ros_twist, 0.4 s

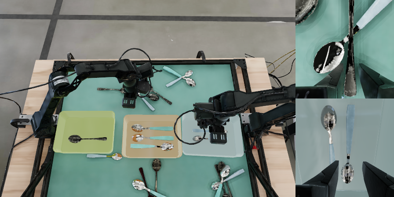R 2 -273 93, 0 0 -100, 100 -7 0, 28. L 184 82 18, 1 -1 -100, -100 9 -1, 18. Camera -290 -16 1016, 42 2 -91, 0 -100 -2

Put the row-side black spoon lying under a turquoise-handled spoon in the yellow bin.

right_twist: {linear: {x: 0.000, y: 0.000, z: 0.000}, angular: {x: 0.00, y: 0.00, z: 0.00}}
right_gripper: {position: 0.028}
left_twist: {linear: {x: 0.000, y: 0.000, z: -0.015}, angular: {x: 0.00, y: 0.00, z: 0.00}}
left_gripper: {position: 0.018}
